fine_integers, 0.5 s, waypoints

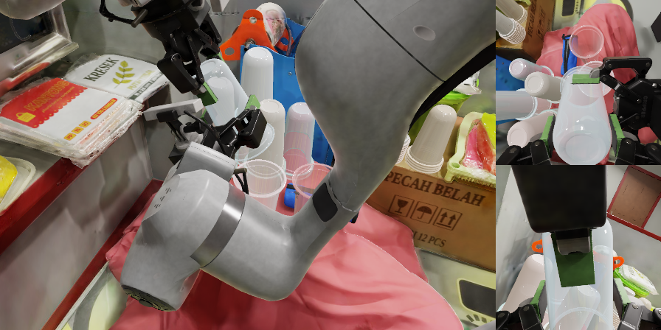R 487 37 287, 96 -25 13, -28 -86 42, 78. L 476 61 330, 0 -51 -86, -96 24 -14, 65. Camera -72 22 668, 73 -2 -68, 0 -100 3
48696,3696,28696,17848,1705,19174,7760,47648,6145,33008,16517,-22063,6029,6522

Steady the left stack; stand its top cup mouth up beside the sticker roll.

48698,3703,28692,17849,1710,19170,7783,47613,7453,35533,16517,-22076,6018,6560
